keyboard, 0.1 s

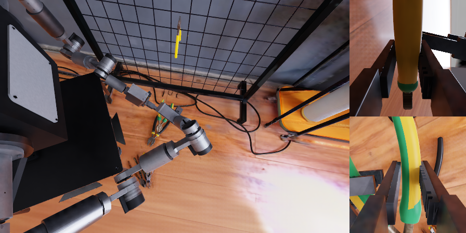R -12 716 294, -23 85 47, 77 45 -45, 15. L -46 704 306, 83 42 -38, 32 -90 -28, 16. Camera 991, 2 93 37, 100 -3 0

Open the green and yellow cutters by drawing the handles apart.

R> d2 f1 s1 k1 e2 j1 x15 L> x16
